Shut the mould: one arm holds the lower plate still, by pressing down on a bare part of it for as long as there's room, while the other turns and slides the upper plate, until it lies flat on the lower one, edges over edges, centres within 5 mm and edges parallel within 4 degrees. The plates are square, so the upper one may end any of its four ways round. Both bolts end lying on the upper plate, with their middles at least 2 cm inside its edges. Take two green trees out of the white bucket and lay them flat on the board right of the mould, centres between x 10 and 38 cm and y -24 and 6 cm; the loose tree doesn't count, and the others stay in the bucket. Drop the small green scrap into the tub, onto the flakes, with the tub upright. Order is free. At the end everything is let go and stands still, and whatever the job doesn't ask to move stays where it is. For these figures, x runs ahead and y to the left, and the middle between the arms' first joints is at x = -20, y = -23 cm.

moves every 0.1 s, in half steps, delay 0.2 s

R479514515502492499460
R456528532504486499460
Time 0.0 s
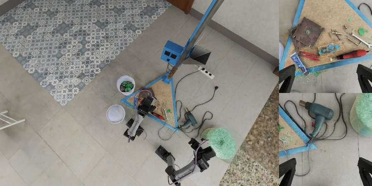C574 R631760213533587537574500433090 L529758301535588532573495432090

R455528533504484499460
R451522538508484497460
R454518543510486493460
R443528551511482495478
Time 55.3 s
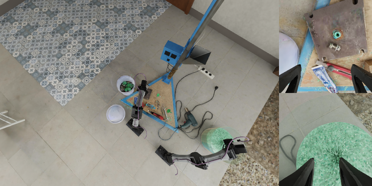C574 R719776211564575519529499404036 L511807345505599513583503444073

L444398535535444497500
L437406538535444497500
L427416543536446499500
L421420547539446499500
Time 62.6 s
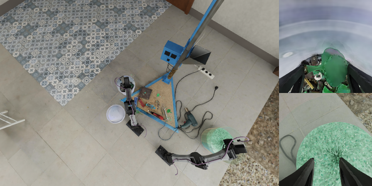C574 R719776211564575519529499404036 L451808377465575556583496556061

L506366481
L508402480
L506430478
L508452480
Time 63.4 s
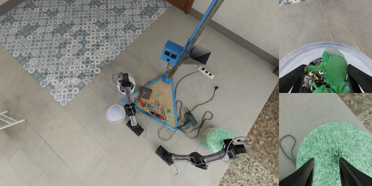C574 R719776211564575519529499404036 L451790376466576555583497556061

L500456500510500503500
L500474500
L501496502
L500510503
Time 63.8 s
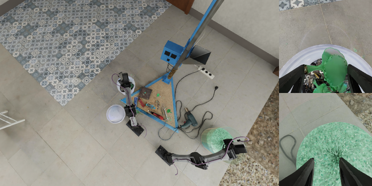C574 R719776211564575519529499404036 L451782376465573558583495556061

L501510502
L501510502
L501510502
L501510502
L501510502
L501510502
L501510502
L501510502
L501510502
L501510502
L501510502
L500510500
L500510500
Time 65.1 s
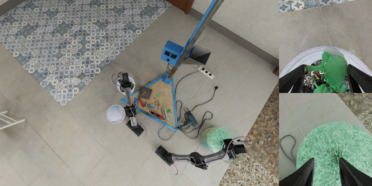C574 R719776211564575519529499404036 L451781376465573559583495556061

L500510500
L500510500
L500508500
L500504500
hold
L526500491
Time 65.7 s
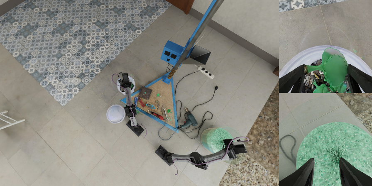C574 R719776211564575519529499404036 L451783376465573558583495556061

L553502481
L578500471
L589478466
L581448466513496498500
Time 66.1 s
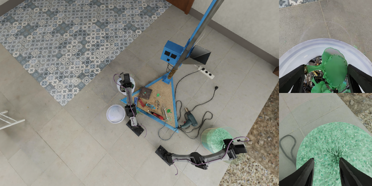C574 R719776211564575519529499404036 L458791374466577554584499555061

L548436475517492500500
L546444474514492499500
L551462468512492499500
L563472462509492499500
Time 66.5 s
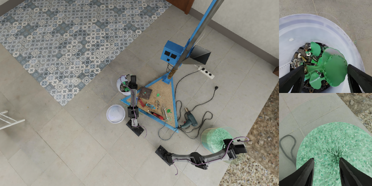C574 R719776211564575519529499404036 L471788371467576556585498553061

L554468469509494499500
L554464469509492499500
L552468462509490499500
L560474454506490498500
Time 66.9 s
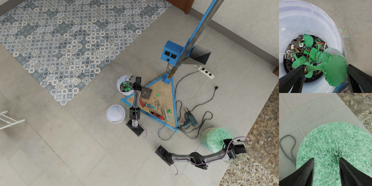C574 R719776211564575519529499404036 L483789368467575557585497553061

L548476460504494499500
L549476462504494499500
L547480459504492499500
L558486453504490499500
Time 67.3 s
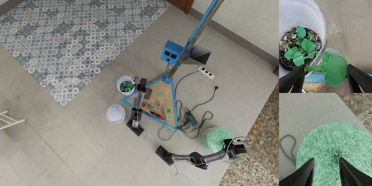C574 R719776211564575519529499404036 L493790364468575557585497553061

L545482460504492499500
L545486460504492499500
L542490460504490499500
L552496455502490499500
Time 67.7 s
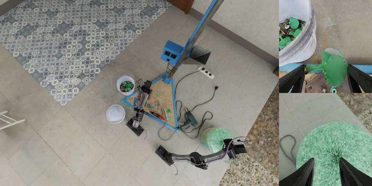C574 R719776211564575519529499404036 L505792360468575558585496552061

L542494462502492499500
L542502462500492500500
L541512465500490503500
L551522461500490503500
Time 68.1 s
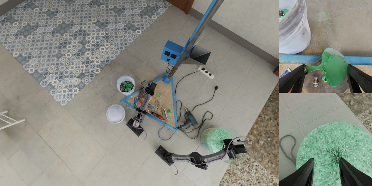C574 R719776211564575519529499404036 L514793355469574559585494552061

L540522466497492502500
L541522468497492502500
L541520468498492504500
L551522468498492504500
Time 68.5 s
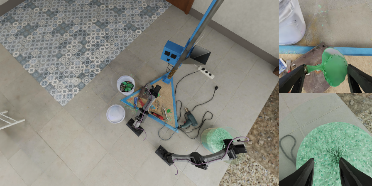C574 R719776211564575519529499404036 L526797350469575559585493553061

L543512474500494503500
L543508474501492502500
L543508474501490502500
L552514472502490503500
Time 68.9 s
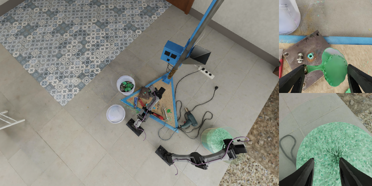C574 R719776211564575519529499404036 L535803346469575558585494553061

L538512475499492506500
L539514472499494506500
L541512471499492506500
L551514471501492504500
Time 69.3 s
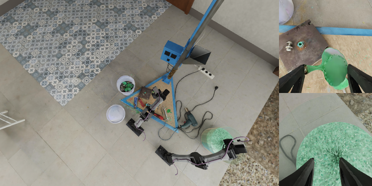C574 R719776211564575519529499404036 L545806343470575559584492553061

L537510473499494506500
L537512469497494507500
L538512470497492507500
L548516470497492507500
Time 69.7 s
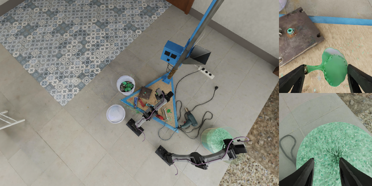C574 R719776211564575519529499404036 L556811340470575559584491553061

L532514472499494508500
L530516466497494510500
L531516468497494510500
L545520470499494508500
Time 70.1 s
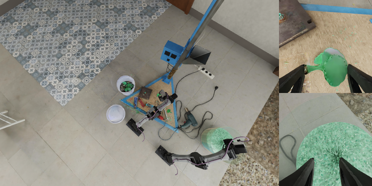C574 R719776211564575519529499404036 L566815336471576559584490554061

L526516474497494510500
L519522472497494512500
L513528473497494512500
L515540479498494511500
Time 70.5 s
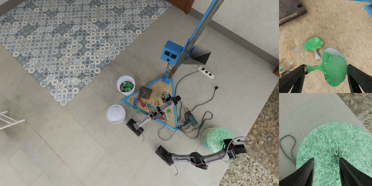C574 R719776211564575519529499404036 L576820333472576559583489554061

L508554480497494512500
L500554480497496512500
L495546484498496511500
L489528491499496508500
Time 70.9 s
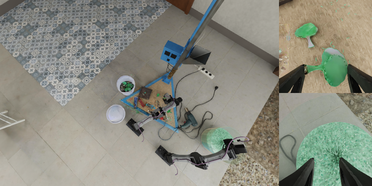C574 R719776211564575519529499404036 L581829330470576558583490555061

L489518498499496506500
L490504500
L487500499499498506500
L487500499500498507514
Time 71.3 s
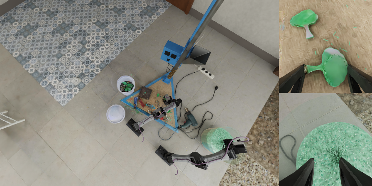C574 R719776211564575519529499404036 L582835329469576557583492556061

L487500499499498506512
L486500498497498507507
L484502495496498508500
L484500495496498508500
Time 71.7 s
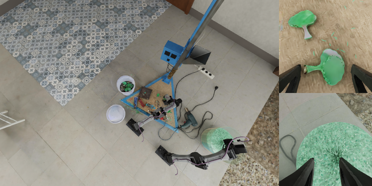C574 R719776211564575519529499404036 L582835329469575558582491556073

L485500496497498507500
L486480495497498507500
L490458497
L480434482497500500495
